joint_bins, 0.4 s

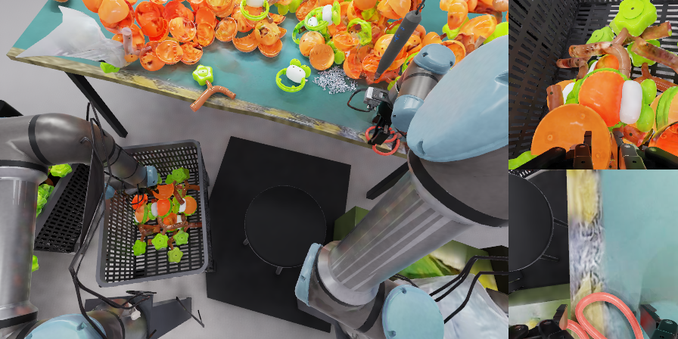R joints 59 -71 118 -137 -90 83, 500 -451 754, 0 0 -100, 91 -40 0, 80. L joints 95 -6 88 -158 -110 -10, 509 386 295, -19 -36 -91, -32 90 -29, 25. Camera 82 -12 1490, 39 -6 -92, -8 -100 3

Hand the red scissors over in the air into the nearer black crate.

128 128 128 128 128 128 234 128 128 128 127 128 128 75
